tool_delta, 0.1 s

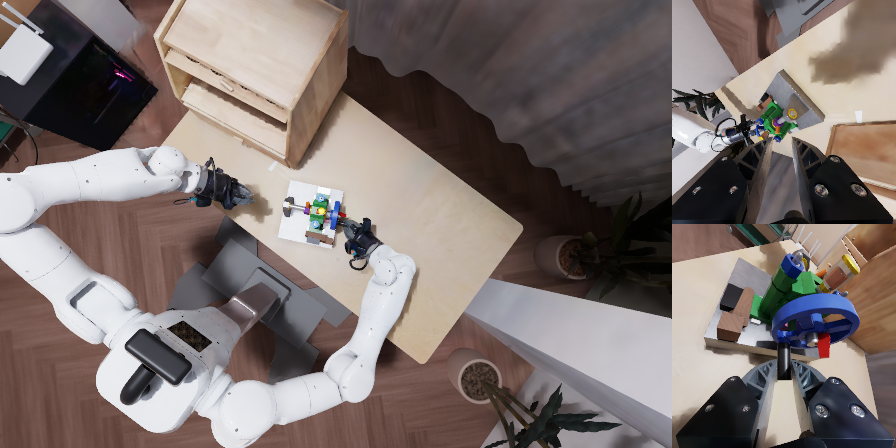R 35 1215 57, -55 67 51, 18 -50 85, 17. L -253 1065 138, 65 74 -17, -38 51 77, 21. Camera 1280, 0 100 5, 100 0 0

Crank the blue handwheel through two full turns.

R501500499500501500511 L500500500500500500501
